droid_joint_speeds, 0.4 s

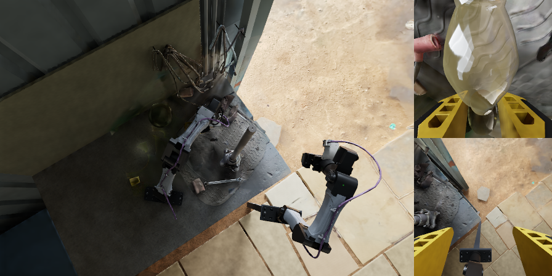R joints -12 76 98 -84 -5 -12, 268 -351 312, 47 -1 -88, 2 -100 2, 93. L joints -23 126 101 -66 -12 46, 400 180 50, 6 20 -98, -93 -34 -13, 39. Camera 60 90 1340, 21 3 -98, 16 -99 0

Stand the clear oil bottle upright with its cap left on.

[0.00, 0.00, 0.00, 0.00, 0.00, 0.00, 0.00, 0.29, -0.60, -0.58, 0.73, 0.79, 0.03, 1.00]
